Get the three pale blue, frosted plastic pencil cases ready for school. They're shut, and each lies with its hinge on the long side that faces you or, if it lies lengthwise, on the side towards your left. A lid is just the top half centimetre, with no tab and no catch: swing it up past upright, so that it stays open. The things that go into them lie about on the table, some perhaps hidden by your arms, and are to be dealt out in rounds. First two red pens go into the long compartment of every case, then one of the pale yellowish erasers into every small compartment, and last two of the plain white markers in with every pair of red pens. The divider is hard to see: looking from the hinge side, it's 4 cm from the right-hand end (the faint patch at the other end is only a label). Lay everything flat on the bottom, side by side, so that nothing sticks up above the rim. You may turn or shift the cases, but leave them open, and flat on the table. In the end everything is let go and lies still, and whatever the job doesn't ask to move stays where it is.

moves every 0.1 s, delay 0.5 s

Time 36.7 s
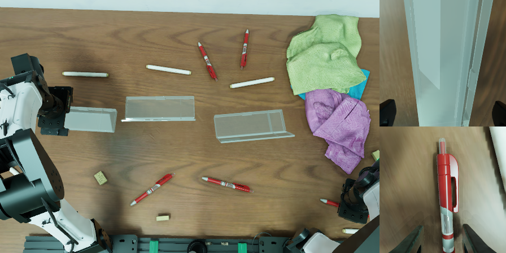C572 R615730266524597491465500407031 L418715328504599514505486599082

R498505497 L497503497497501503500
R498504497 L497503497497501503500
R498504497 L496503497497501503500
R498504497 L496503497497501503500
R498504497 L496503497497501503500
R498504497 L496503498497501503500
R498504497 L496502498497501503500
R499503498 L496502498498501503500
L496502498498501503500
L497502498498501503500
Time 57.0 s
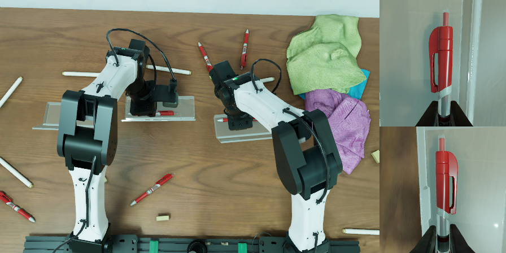C572 R544729331526596510509508401010 L476728335525596484502483402011

R495465510506499503500 L502464514508500498500
R499448518507495503500 L505446510508500499500
R505435522506490502500 L508431507509501499500
R508442541506476500500 L506428490509495501500
R510458556506465498500 L504434476508490502500
R514476570506451493500 L502452454507482504500
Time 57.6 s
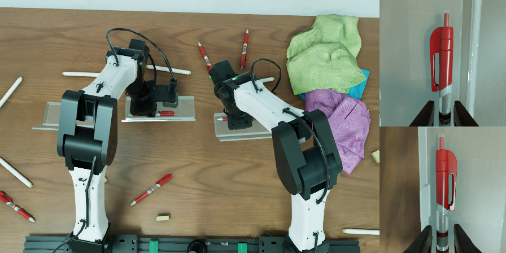C572 R543728332525596511509509401017 L476728335524595483502482402017

R514493576505441487500 L499471440506477505500
R515504580506435480500 L500487432506473505500
R515506579507432474500 L500493429506470504500
R513503570507438472500 L499497428506470502500
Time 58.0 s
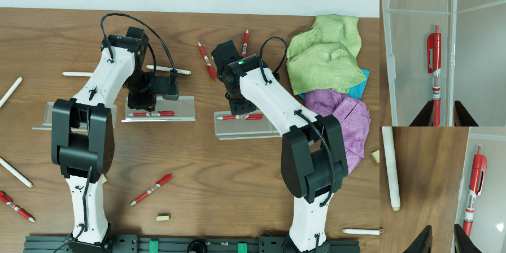C572 R543711345521595522525517405017 L477708333524596488505487401017

R510501561507445472500 L498498429506470500500
R508514538503459478500 L497501434506473499500
R506526520500471483500 L498503439506476497500
R505527506497483489500 L498513455505481497500
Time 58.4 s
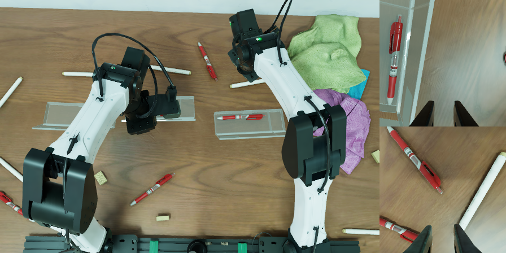C572 R547709373513589544574521436017 L477702311521598499528493404017

R504522500497490494500 L498521468504485497500
R505516498498495497500 L497533483501489500500
R505513497498497499500 L496540490499493502500
R503515494497499499500 L496530495499496502500
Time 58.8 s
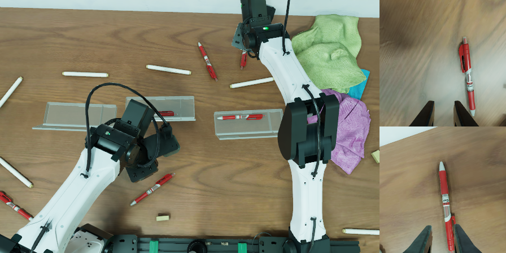C572 R550712390510582556597505476017 L477702287520597510549499413017

R500513493497500499500 L495520495499498502500
R501513493497500499500 L497510498
R503513494497500499500 L498508498
R504513494497500499500 L497508498
